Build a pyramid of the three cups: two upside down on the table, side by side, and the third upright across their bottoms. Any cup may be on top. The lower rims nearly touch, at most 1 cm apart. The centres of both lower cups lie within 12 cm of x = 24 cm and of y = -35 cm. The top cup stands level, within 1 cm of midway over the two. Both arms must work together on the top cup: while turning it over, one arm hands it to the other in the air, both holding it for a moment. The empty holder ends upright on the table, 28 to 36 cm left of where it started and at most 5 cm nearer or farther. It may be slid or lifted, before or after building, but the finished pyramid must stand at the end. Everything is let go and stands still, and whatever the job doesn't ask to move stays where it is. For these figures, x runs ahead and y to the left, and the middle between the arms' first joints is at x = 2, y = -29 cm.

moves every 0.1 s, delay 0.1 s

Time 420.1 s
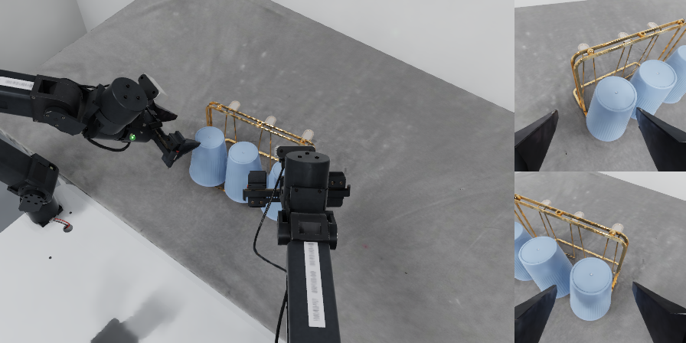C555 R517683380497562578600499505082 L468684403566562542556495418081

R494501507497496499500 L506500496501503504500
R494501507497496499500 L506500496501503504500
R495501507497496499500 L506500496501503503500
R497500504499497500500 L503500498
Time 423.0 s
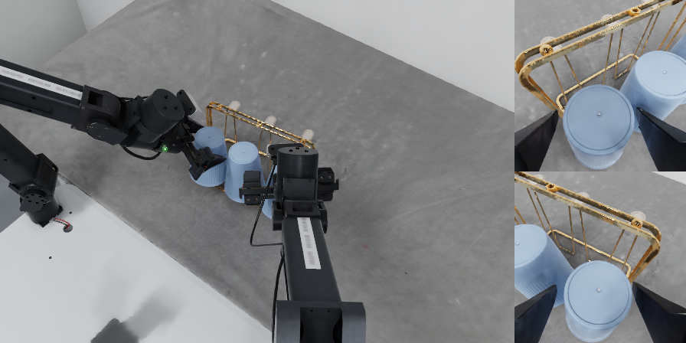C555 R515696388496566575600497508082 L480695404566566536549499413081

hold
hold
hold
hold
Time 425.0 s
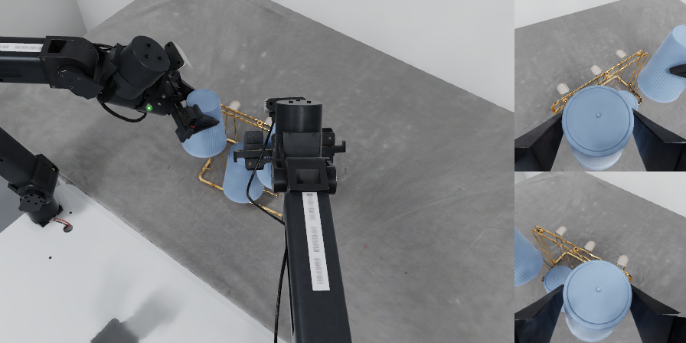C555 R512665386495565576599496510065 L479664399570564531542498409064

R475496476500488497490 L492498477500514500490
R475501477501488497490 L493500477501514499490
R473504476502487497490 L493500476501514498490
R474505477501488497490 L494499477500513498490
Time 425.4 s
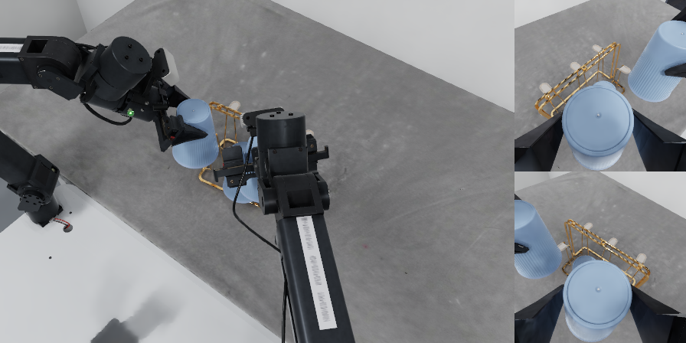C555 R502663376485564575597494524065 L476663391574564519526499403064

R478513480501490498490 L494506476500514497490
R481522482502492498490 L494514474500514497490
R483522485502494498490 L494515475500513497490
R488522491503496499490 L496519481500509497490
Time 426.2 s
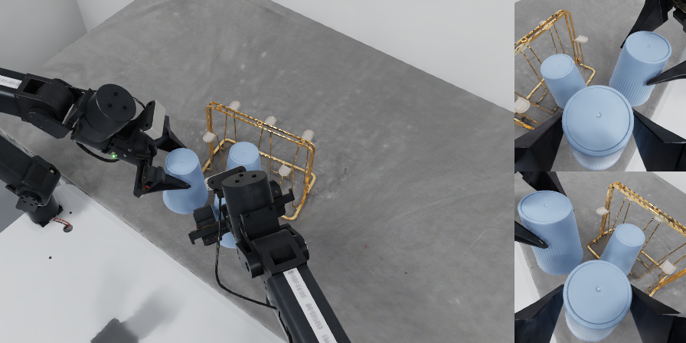C555 R490683365475565572591490540065 L471680376577563500500499400064

R495528498 L501530493
R495526499 L501528495499499497490
R496521501 L502524496499499497490
R496516502 L503519497499499497490
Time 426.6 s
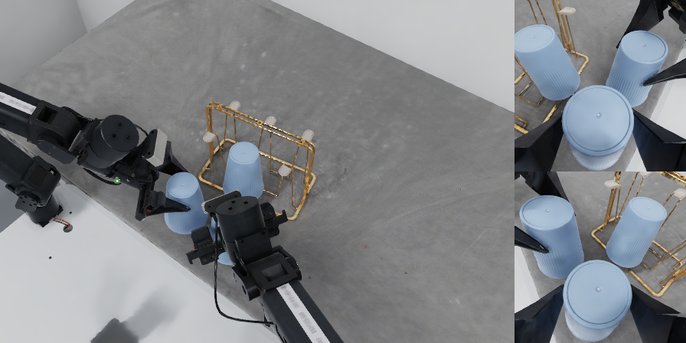C555 R488695363475565572591490540065 L471694374577563498498499400064

R497513502 L503514497499499497490
R498508501 L502509498500498497490
R498506502 L503506498
R498505503 L504505499
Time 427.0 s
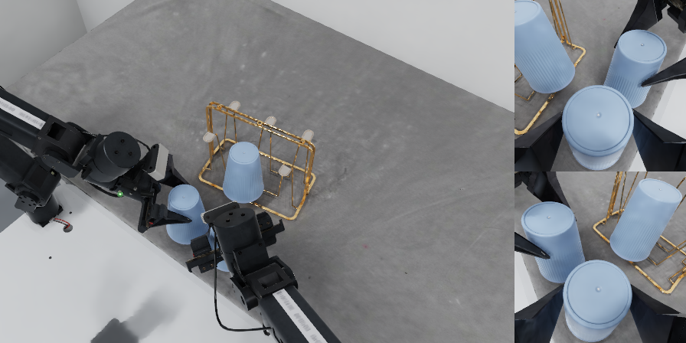C555 R487701363475564573591490540065 L471701372578562498498499400064

R498505503 L504505500
R498504503 L503505500
R498504502 L503504499
R498504502 L503504499
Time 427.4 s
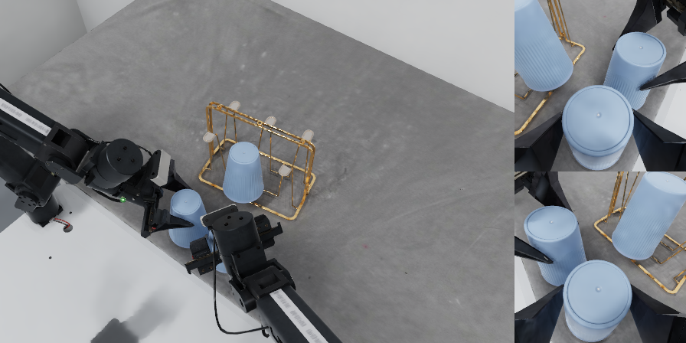C555 R486704363475564573591490540065 L471704372578562498499499400064

R498503502 L503504500
R499501502 L502502500
hold
L499501501
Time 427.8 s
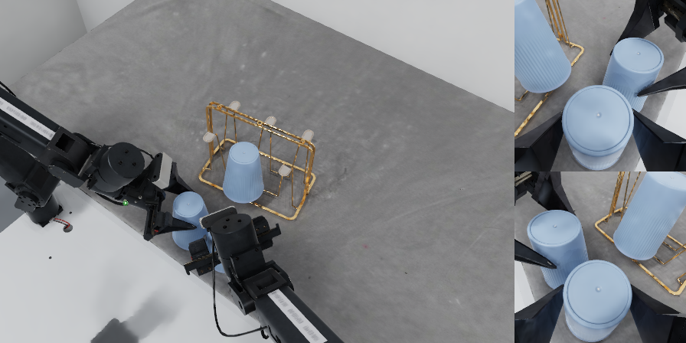C555 R486705364475563574591490540065 L472705372580561498499499400064

L499501501
L499501501
L498501501
L498501501
L499501501
L499501501
L499501501
L499501501
L499501501
L499501501
hold
L499501501
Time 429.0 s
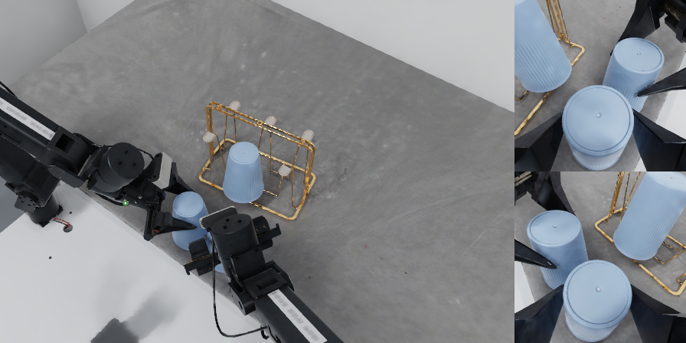C555 R486705364475563574591490540065 L472705372580561499500498400064

hold
hold
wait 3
R500500500500500500518 L499501500500500501518
R500500500500500500518 L499501500500500501518
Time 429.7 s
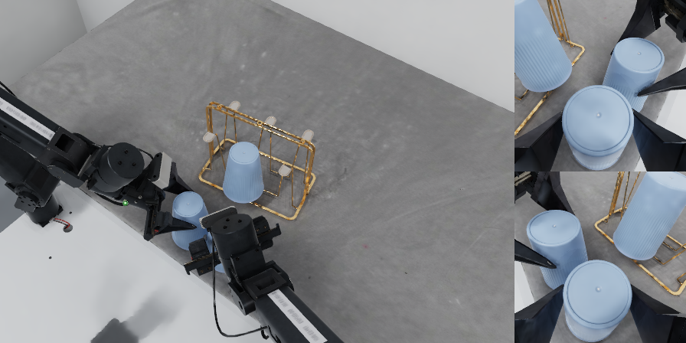C555 R486705364475563574591490540065 L472705372579561499500498400064

R500500500500500500515 L500501500500500501515
R499498501 L502497499
R499498501 L503496499
R499498501 L503496499
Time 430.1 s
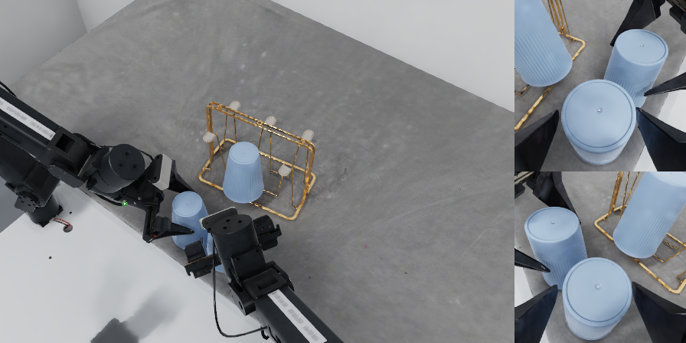C555 R486706363475563573591490539080 L471706372578563499500499400080

R499498501 L503495499
R499496500 L503488499
R500494499 L502480499
R501490496 L501468499
R501487494 L498462499
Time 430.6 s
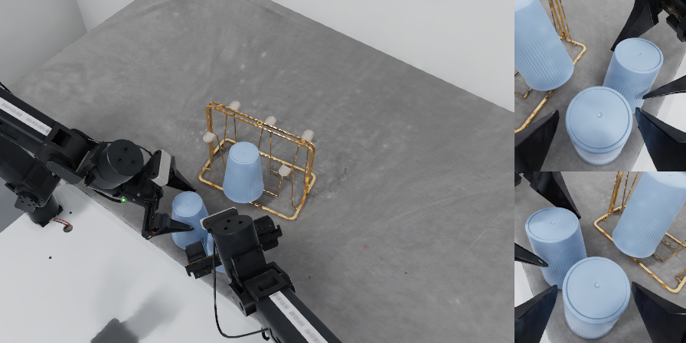C555 R486705363475563574591490539080 L471702372578562499500499400080

R501487494 L498464499
R502483490 L503468505499494501500
R504477487 L509469510498488502500
R505473485 L516478514498483502500
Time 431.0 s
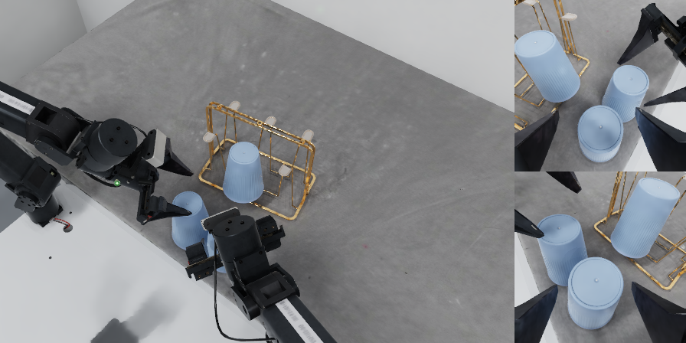C555 R488698359475562574591490539080 L472687374577563504507499400080

R505473483 L518489516498481503500
R506473484499501503500 L519497516498480504500
R507472485499502505500 L520496517497479503500
R506474487500504508500 L520496518497479502500
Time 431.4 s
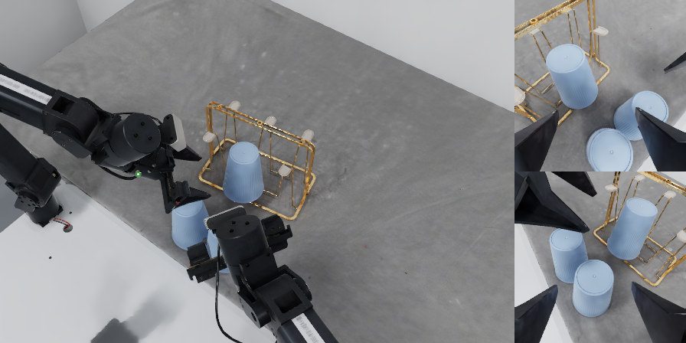C555 R490687354475561575592492538080 L479685379570568521530499405080

R505476489500504510500 L519496518498479502500
R503485493500503507500 L513497511499486501500
R502487496500502507500 L511497510499488501500
R502487496501502507500 L512497510498488501500
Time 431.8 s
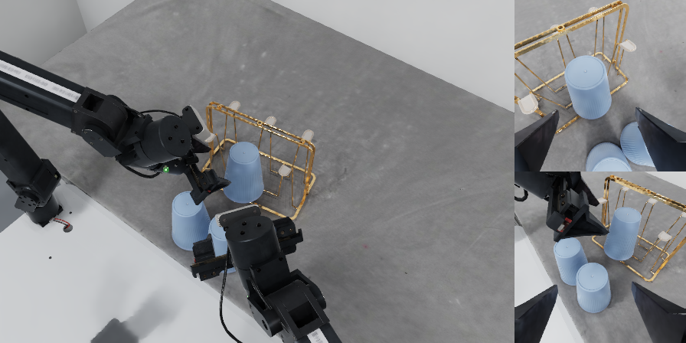C555 R492682351474559576594499534080 L484685384563570533547499412080

R501484496502502508500 L513498511498487501500
R500489498501501505500 L508499507499491500500
R500491498500501505500 L506499506500493500500
R500492498501501505500 L507498506500493500500
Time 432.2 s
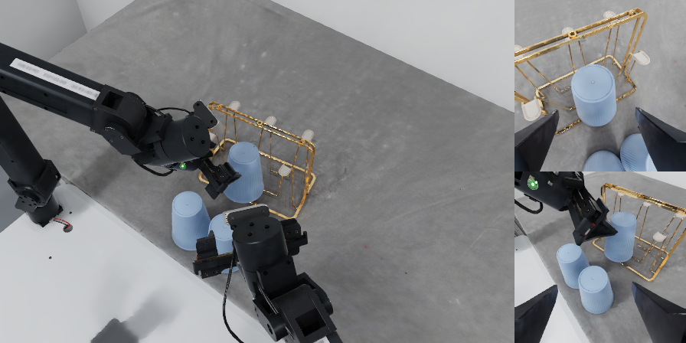C555 R493678350472557577595505531080 L487685387557572540558500418080

R500491498501501505500 L509498507499493500500
R500491498501501504500 L508498507499493500500
R500490498501500504500 L507498506499493500500
R500490498501501504500 L507499506500493500500
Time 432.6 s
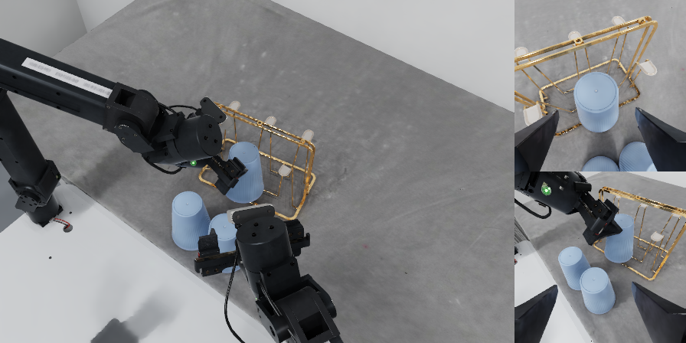C555 R494676350471556578595509529080 L490684389553573543564500423080

R499492498501500504500 L505499504500495500500
R499495499 L503499503500497499500
R499496499 L502499501
R499497499 L503499501
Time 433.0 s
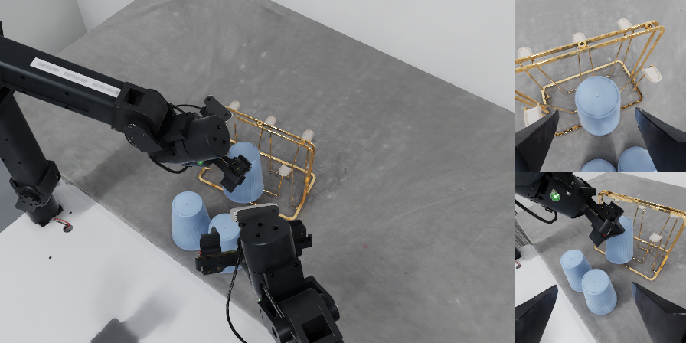C555 R494675349470555578595512528080 L491684390550574546567500426080

R499497500 L503499501
R498497500 L503499501
R498497500 L503499501
R498497500 L503499501
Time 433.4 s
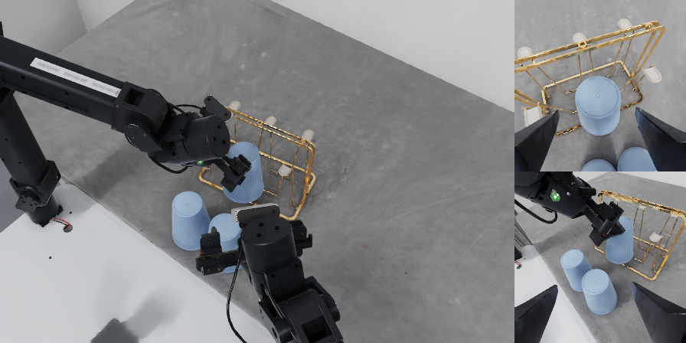C555 R494674349470554578595512528080 L491684390550574546567500426080

R499497500 L502499501
R499497500
R499497500
R498497500
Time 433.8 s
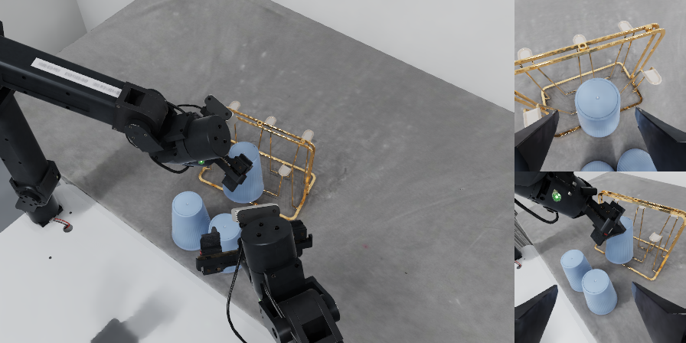C555 R495674349470554578595512528080 L491684390550573546568500426080

R498497500
R498497500
R499497500
R499497500
R499497500
R499497500
R499497500
R499497500
R499498500
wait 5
L504509504
L508516507
L509520507
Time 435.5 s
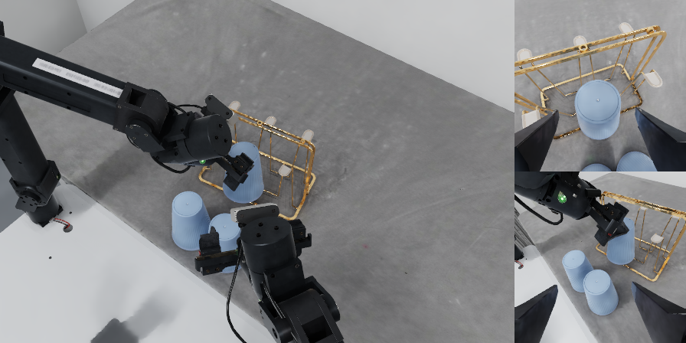C555 R494674349469554578595513529080 L492685391550573547569499427080

L506513502
L506510501
L506511501
L505513502
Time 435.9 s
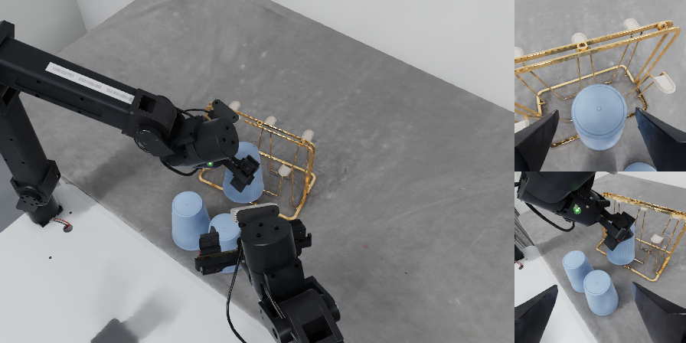C555 R494674349469554578595513529080 L494690394550572547569499428080

L504511501499503502500
L504509500
L504509500
L503509500
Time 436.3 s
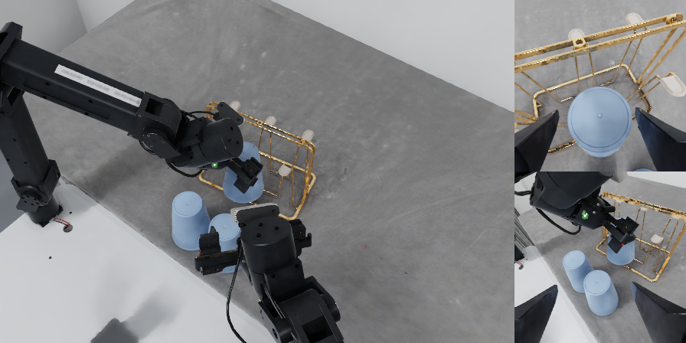C555 R494674349469554578595513529080 L496693395550573547568500427080

L503508500
L502506499
L501504498
L500503498
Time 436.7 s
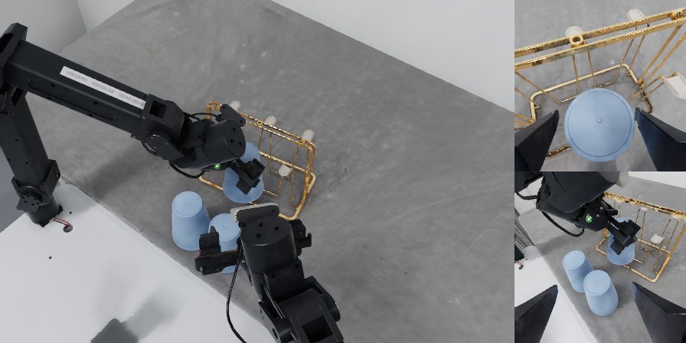C555 R494674349469554578595513529080 L497695396550573547568500427080

L500504498
L500504498
L500503497
L500503497
L500503498
L500503497
L500503497
L500503497
L500503497
L500503498
L500502498
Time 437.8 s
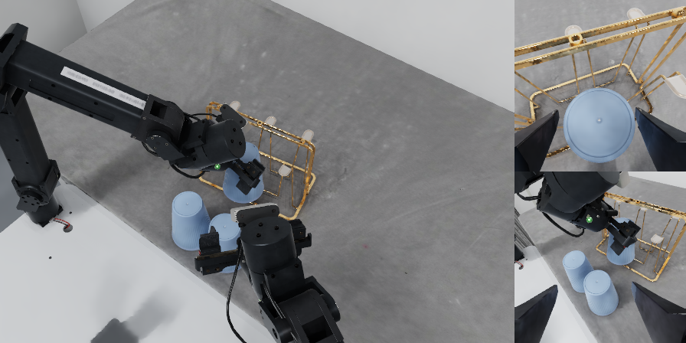C555 R494674349469554578595513529080 L497695395550573546568500427080

L500502499
hold
hold
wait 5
R500500500500500500519 L500500500500500500460
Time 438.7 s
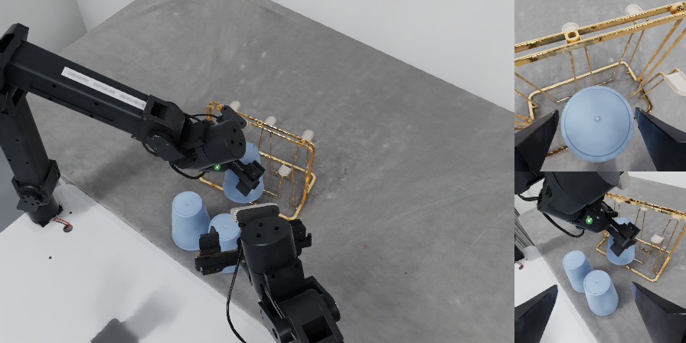C555 R494674349469554578595513529080 L497696395550574545567500426080

R500500500500500500519 L500500500500500500460
R500500500500500500511 L500500500500500500460
L500500500500500500460
L500500500500500500460
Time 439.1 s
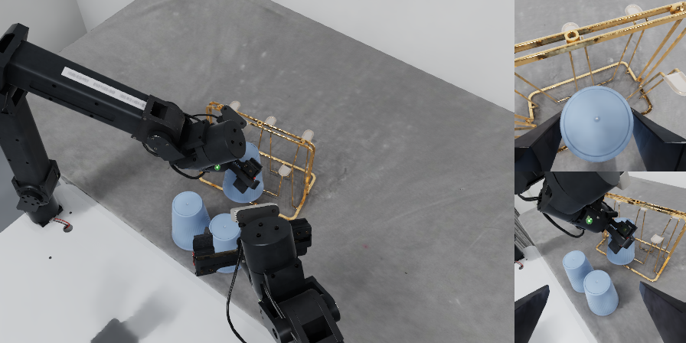C555 R494674349469554578595513529098 L497696395550574545567500426064

L499500500500500500460
hold
R500499501500501502500 L499491499
R500497502500502504500 L499482499
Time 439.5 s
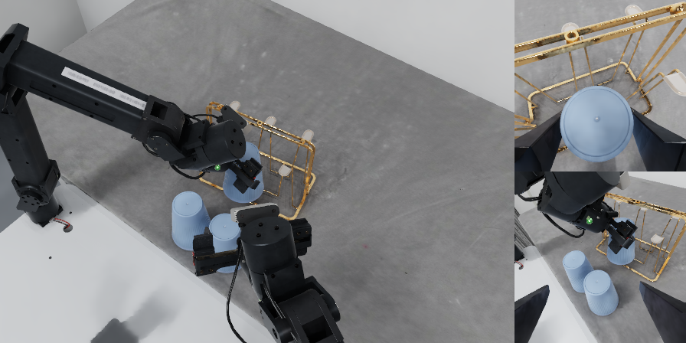C555 R494674349469554579595513529098 L497695395550574545567500426064

R501495504501503507500 L499469498
R501494505501504509500 L499460498
R500494505501504510500 L497458498
R500496505500504511500 L496459499
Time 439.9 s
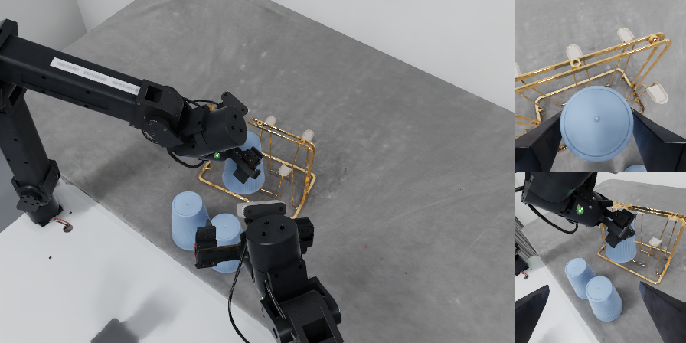C555 R495671351468550581595521525098 L497685394551574545567500425064

R500496506501505511500 L495460499
R500495506501505511500 L496459499
R500497504500503507500 L496475500
R500496505500504510500 L495478500497498495490
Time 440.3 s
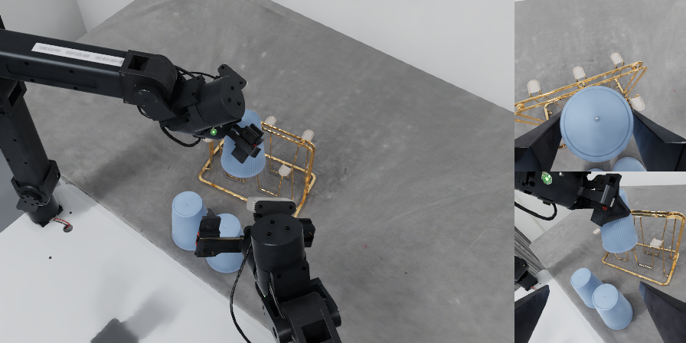C555 R495669353467544583592533520098 L497670393551573544566499425064

R500494507501506513500 L494475500492497490490
R500492509501507517500 L495473500488496484490
R501491509502507517500 L496480500486496482490
R501491509502507518500 L497488499485496482490
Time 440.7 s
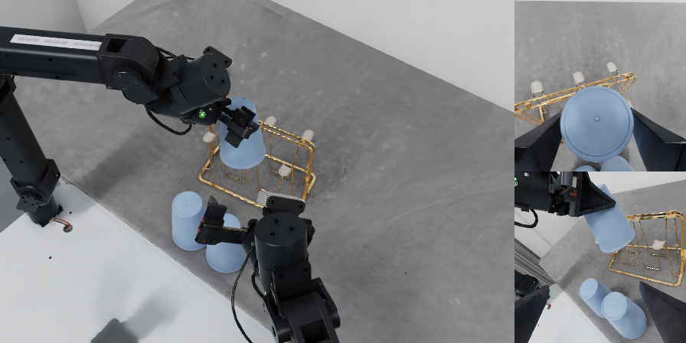C555 R495667355466538586587547514098 L495663394559571539567484428064

R501491509501508517500 L498489498484497482490
R501490509501508518500 L499487499484497480490
R502491509501508517500 L499486499485497480490
R503492510501508517500 L499486499485496480490
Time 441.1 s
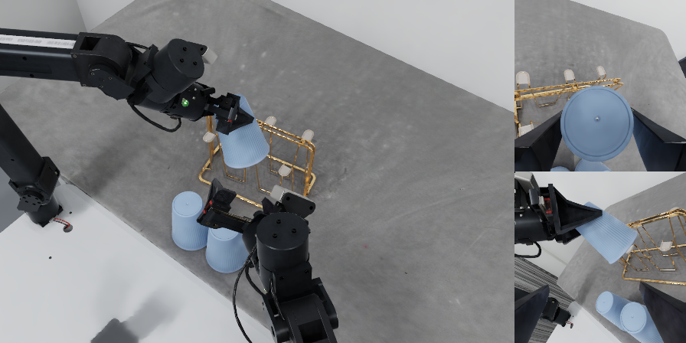C555 R496662358466528590575565508098 L493661394571564529564457436064

R502492510501508517500 L499485499485496480490
R502492510501508517500 L498485499484497480490
R502492510501508517500 L498485499484497480490
R503493510501508517500 L498484499484497480490
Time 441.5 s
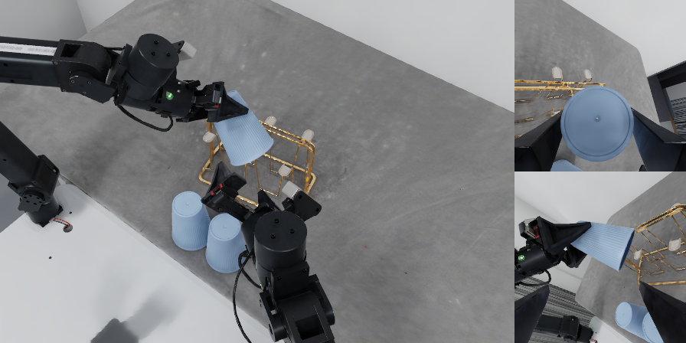C555 R497658361470518594558581503098 L491659394584550521553431451064

R503493510501508517500 L498484499485497480490
R503493510501509517500 L498483499485497480490
R503493510501509517500 L498483499484497480490
R503493510500509517500 L497482500484497479490
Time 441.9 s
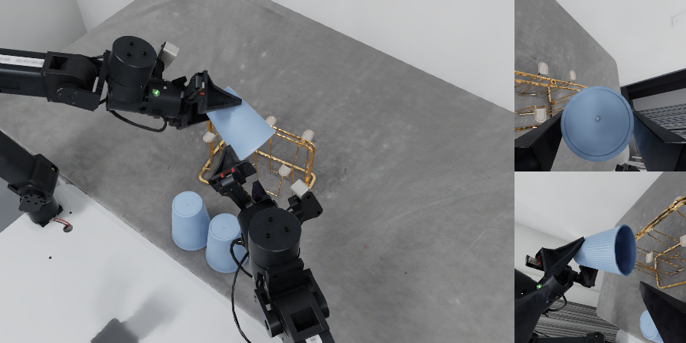C555 R497655364475511596541591500098 L490657394591536518540416465064

R503493510500508517500 L496482500484497479490
R503492509501508517500 L496482500485497479490
R504490509502508517500 L496482500485497480490
R504492508501507514500 L496483500487498482490
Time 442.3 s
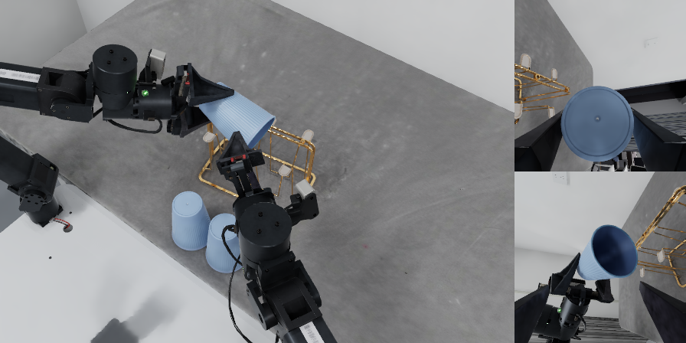C555 R498652368484504599517598498098 L488654394597516518519403485064

R503494507501506512500 L496483500488498484490
R502495506500506511500 L496485500490498486490
R502497505500504507500 L497487500493499489490
R501500503500502503500 L498490500496499493490
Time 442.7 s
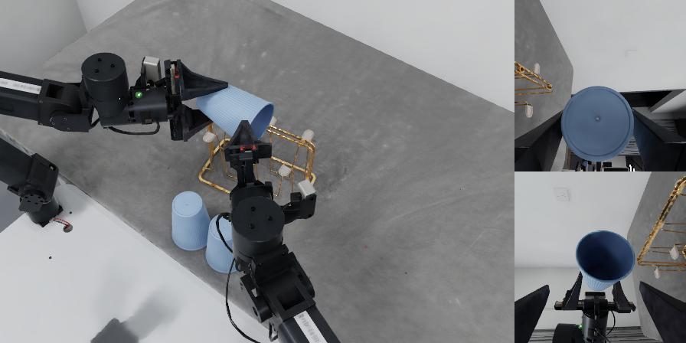C555 R498650369489501599504600499098 L487652394598505518506400496064

R501502501 L499492500498500496490
R500503501 L499493500
R500504501 L498494500
R500504501 L498494500
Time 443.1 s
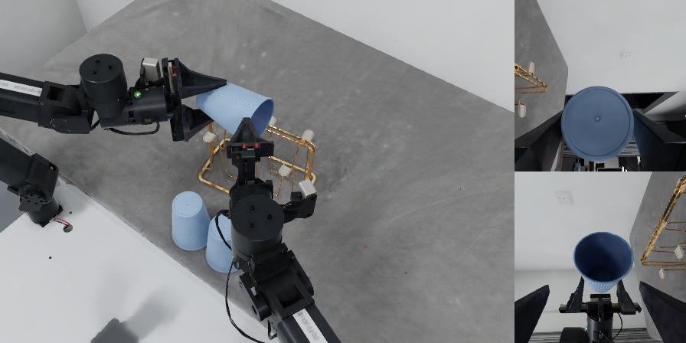C555 R499649370490500600502600500098 L487651394598503519503400498064

R500504501 L499494500
R500504501 L499495500
R500504501 L499495500
R500503501 L499494500
R500503500 L499494500
R500503500 L499494500
R501502500 L499495500
R500502500 L499494500
R500502500 L499495500
L499495500
R500502500 L499495500
R500502500 L499495500
L499495500
L499496500
L499497500
R500502500 L500498500
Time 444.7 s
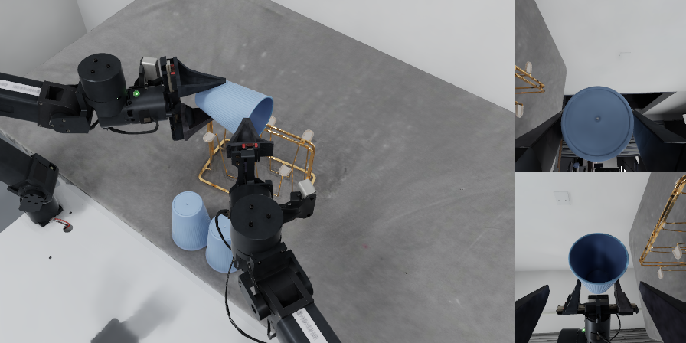C555 R499650370490501600502600499098 L487650394598501519502400498064

hold
hold
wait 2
R499500515
R498501527
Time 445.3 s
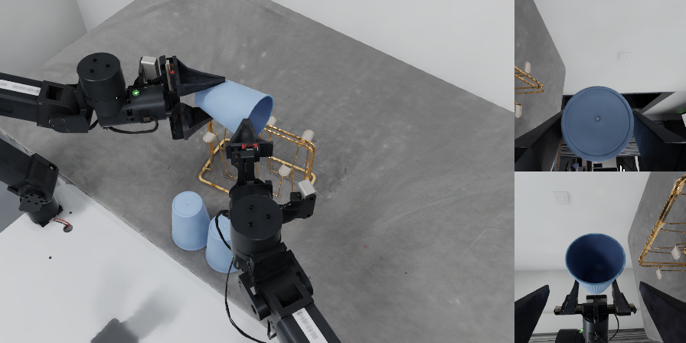C555 R499650371491502600503600498098 L487650394598501519501400498064

R496499530
R496493518502498502500
R497492514503498502500
R498494515502499502500
